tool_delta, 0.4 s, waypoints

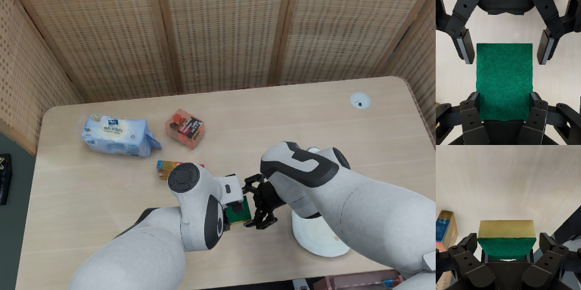R 56 955 278, -65 75 -13, 19 0 -98, 84. L 1 957 269, 25 97 5, 19 0 -98, 57. Camera 1079, -2 89 45, 100 2 0

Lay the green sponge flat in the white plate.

R496499509500500500455 L500500500500500500460
